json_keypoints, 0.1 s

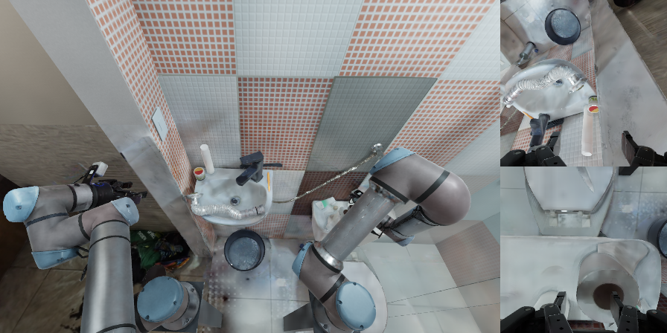R 499 -578 -167, 21 0 -98, 0 100 0, 56. L 318 440 305, 61 -35 -71, 50 87 0, 75. Camera -78 17 940, 63 2 -78, 3 -100 0
{"right": {"points": [474.1, -578.2, -49.7, 498.8, -616.4, -167.1, 498.8, -540.1, -167.1]}, "left": {"points": [245.1, 482.2, 389.8, 341.9, 481.1, 304.7, 294.7, 399.0, 304.6]}}

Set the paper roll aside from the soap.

{"right": {"points": [482.0, -579.0, -81.2, 506.7, -617.0, -198.7, 506.7, -540.9, -198.6]}, "left": {"points": [245.0, 482.0, 389.7, 341.9, 481.0, 304.6, 294.5, 398.9, 304.4]}}
